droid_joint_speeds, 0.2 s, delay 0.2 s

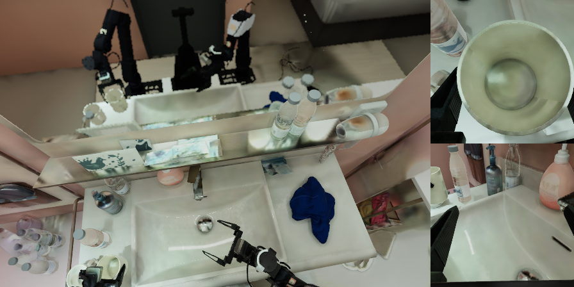R joints 43 97 -45 -54 15 1, 301 16 239, 52 85 1, 85 -52 0, 101. L joints 27 68 -50 26 -27 27, 256 378 164, 76 -13 -64, -17 -98 0, 80. Camera 207 24 1101, 45 -6 -89, -12 -99 0

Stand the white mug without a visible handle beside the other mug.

[-0.08, -0.16, 0.03, 0.19, -0.07, -0.03, 0.00, 0.10, 0.05, 0.63, -0.69, -0.01, -0.01, 0.61]
